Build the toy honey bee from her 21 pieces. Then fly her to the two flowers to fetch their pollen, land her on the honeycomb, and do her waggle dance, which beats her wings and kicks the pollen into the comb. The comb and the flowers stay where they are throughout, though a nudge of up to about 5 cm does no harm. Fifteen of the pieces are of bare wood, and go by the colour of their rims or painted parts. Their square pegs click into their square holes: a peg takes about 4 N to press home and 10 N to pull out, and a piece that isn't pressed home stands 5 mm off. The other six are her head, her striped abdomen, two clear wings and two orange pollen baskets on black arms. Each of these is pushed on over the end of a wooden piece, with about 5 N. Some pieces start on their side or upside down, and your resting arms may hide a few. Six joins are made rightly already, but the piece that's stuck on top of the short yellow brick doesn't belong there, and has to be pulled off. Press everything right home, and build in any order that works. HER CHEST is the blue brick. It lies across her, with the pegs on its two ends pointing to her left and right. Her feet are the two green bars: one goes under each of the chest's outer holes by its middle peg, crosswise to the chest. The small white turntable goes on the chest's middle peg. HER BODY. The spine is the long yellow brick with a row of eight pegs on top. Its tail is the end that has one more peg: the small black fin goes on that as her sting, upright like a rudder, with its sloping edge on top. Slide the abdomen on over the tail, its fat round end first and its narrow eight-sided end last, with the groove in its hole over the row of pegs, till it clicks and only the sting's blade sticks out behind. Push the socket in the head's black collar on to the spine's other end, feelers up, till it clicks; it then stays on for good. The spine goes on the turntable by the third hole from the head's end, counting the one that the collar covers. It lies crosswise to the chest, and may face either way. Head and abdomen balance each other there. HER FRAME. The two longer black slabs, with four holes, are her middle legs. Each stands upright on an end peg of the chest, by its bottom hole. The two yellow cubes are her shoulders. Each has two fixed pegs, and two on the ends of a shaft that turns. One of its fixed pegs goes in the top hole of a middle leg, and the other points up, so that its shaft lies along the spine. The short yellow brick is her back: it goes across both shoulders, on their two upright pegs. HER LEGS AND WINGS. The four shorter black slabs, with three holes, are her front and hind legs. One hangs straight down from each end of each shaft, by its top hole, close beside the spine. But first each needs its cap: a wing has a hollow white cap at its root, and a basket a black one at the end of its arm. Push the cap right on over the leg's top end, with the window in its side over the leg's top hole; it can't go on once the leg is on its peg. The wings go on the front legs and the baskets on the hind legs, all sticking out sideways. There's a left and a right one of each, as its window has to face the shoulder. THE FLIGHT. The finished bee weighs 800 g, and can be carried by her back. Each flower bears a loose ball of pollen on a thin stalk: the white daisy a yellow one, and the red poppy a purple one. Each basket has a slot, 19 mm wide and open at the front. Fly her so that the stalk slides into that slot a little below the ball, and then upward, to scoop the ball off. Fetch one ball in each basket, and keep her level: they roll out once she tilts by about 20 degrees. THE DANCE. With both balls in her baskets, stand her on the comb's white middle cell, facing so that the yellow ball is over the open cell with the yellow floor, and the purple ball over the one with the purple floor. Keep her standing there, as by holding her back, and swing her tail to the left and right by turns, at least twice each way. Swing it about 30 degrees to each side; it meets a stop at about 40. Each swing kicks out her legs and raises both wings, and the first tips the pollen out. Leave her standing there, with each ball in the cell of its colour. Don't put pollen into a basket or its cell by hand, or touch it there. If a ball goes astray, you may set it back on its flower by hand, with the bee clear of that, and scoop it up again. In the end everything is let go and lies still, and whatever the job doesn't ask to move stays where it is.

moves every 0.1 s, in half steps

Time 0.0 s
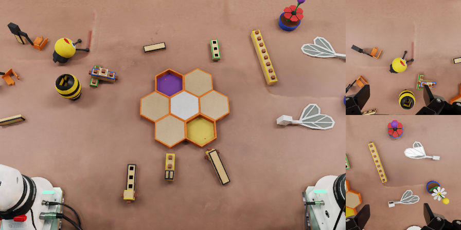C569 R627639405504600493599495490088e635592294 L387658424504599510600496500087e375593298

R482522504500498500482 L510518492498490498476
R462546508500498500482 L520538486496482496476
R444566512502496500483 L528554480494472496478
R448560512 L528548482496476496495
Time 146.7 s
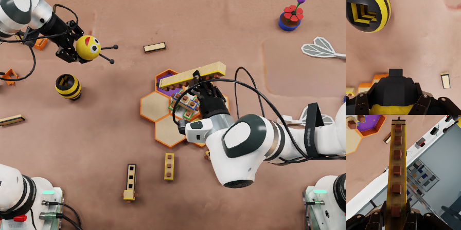C569 R519687356480527594426433503033e621591277 L423711389546588489513506599063e377592294

R476498516502496466490 L568440478502532484490
R478500516502498468490 L564444480500530486490
R476502516502498466490 L566442480500532486490
R474504516502498464490 L568442478500532486490
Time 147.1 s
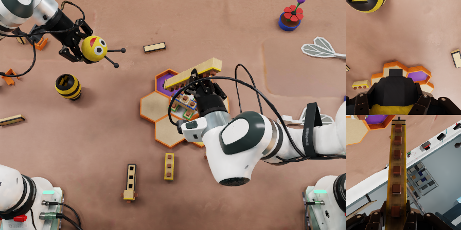C569 R518685357483529594414449500033e621591277 L433702383550585481532503595063e378592292

R474506516502498466490 L564446482500530486490
R474510516502498464490 L566444480500530486490
R472514518502498464490 L568442480500532484490
R472518518502498466490 L562446482500530486490
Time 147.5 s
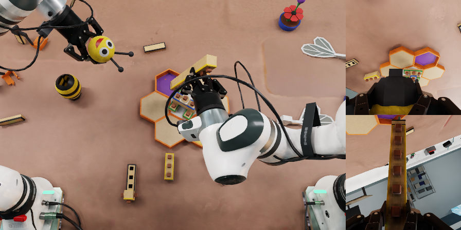C569 R517683357485530594407465496033e621591277 L442695377552581473548499588063e378592291

R470520518504498464490 L566444482500532486490
R470522520504498462490 L568442480500532486490
R470522518504500464490 L564446482500530486490
R470522520504500464490 L566446482500530486490
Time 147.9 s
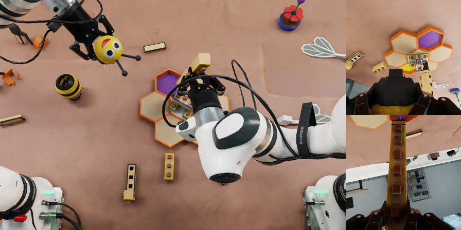C569 R516683358487532594402482492033e619591278 L451687371553577465561494579063e379592290

R468522518506500462490 L568446482500532486490
R470524518506500464490 L562450486498530488490
R470526518506500464490 L566450486498532488490
R470528518506500462490 L570450486498534486490
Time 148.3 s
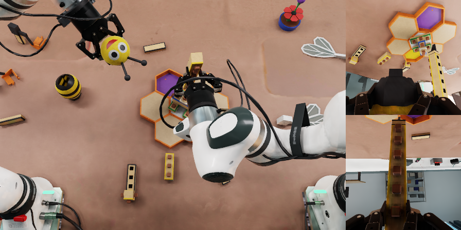C569 R514683359489531594401499489033e616592279 L460678365551574457573488567063e380592290

R472526518504502464490 L568456492498532486490
R470528518504502464490 L572456492496532486490
R470528518504500462490 L574454492496534486490
R470530516506500464490 L568458494496530488490
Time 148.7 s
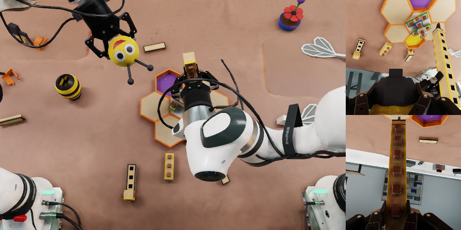C569 R512683360492531595402517486033e613593280 L469670359549571449583482553063e382592293

R472536516506500462490 L572456494496532488490
R472540516506500462490 L574454492496534486490
R472540516506500464490 L568456494496532486490
R474536514504502474490 L572454494496532486490
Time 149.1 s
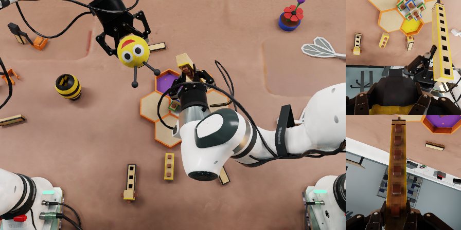C569 R511686361495530595407534484033e610594282 L478663353544568441589475538063e385594297

R476528512504504484490 L574452494496532486490
R480524510504504492490 L568456496496530488490
R482520508502504494490 L572456496496532488490
R484520506502504496490 L572460496496532488490
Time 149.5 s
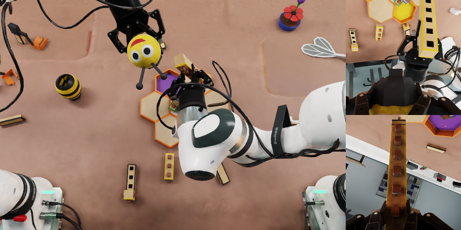C569 R510686361496530595408537484033e608595283 L487655348539565435592469523063e389596301

R484518506502504496490 L564468502498528490490
R484520506502504496490 L558494514498522492490
R488522504 L548518526498516496490
R492518502 L534528532498510498490
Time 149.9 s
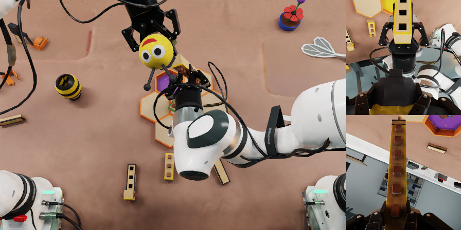C569 R508688362497529596409538486033e605597284 L495652345535563431592463513063e393599306

R498510502 L522536536498506502490
L514536536
R504494500 L512534536
R506492500 L510534534
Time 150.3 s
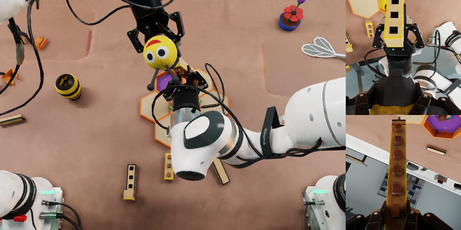C569 R507690362498529596409539486033e603598285 L497655346535561429592462512063e394601310

R506492500 L512534534502502506490
R506494500 L512536534502500506490
R506494498 L514536536504500506490
R506494498 L512534536504500506490
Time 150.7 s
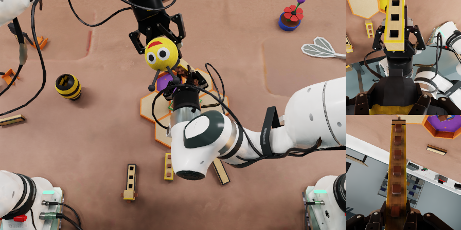C569 R508690363498529596409539486033e603598285 L497657346534560428592462512063e395602311

R506494498 L512528536504500506490
R506494498 L510524534504500506490
R506498498 L508522534504500504490
R506500498 L508520532504500506490
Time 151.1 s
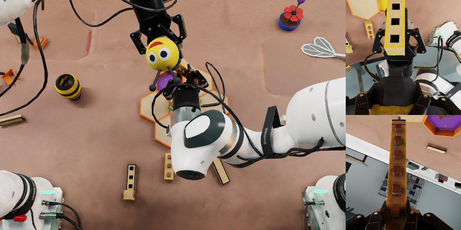C569 R508688363498529596409538487033e603597284 L498658347534560428592462512063e396603312

R506504496 L506520532504498506490
R504504498 L508516528
R504504498 L510510520
L508502512
